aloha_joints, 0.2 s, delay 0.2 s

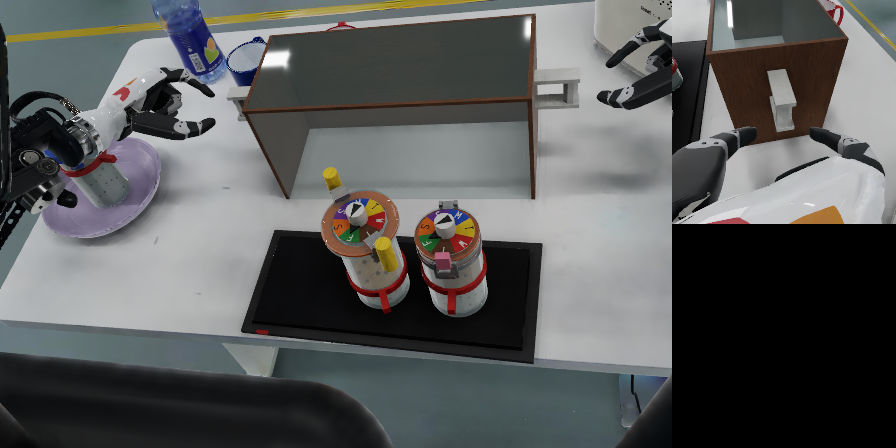R joints 74 -29 -30 32 -7 17 22, 589 -256 151, 16 85 -50, 98 -19 0, 45, tips -8 99 205, -9 166 211, -16 119 145, -37 124 145, -55 128 144. L joints -42 32 -47 -54 69 -9 -3, 566 251 145, 19 -84 -50, 97 23 -1, 54, tips -17 107 186, -13 188 188, 1 134 131, 21 141 129, 39 150 128. Camera -16 -215 715, 54 32 -77, 21 -95 -25
[-0.736, 0.553, -0.825, -0.945, 1.197, -0.162, -0.044, 0.57, -0.017, 0.107, 0.186, -0.013, 0.188, 0.188, 0.001, 0.134, 0.131, 0.021, 0.141, 0.129, 0.039, 0.150, 0.128, 1.288, -0.512, -0.516, 0.557, -0.117, 0.296, 0.379, 0.43, -0.008, 0.099, 0.205, -0.009, 0.166, 0.211, -0.016, 0.119, 0.145, -0.037, 0.124, 0.145, -0.055, 0.128, 0.144]

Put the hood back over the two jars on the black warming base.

[-0.789, 0.514, -0.815, -0.846, 1.211, -0.186, -0.084, 0.55, -0.017, 0.107, 0.186, -0.013, 0.188, 0.188, 0.001, 0.134, 0.131, 0.021, 0.141, 0.129, 0.039, 0.150, 0.128, 1.283, -0.510, -0.515, 0.550, -0.115, 0.301, 0.382, 0.49, -0.008, 0.099, 0.205, -0.009, 0.166, 0.211, -0.016, 0.119, 0.145, -0.037, 0.124, 0.145, -0.055, 0.128, 0.144]
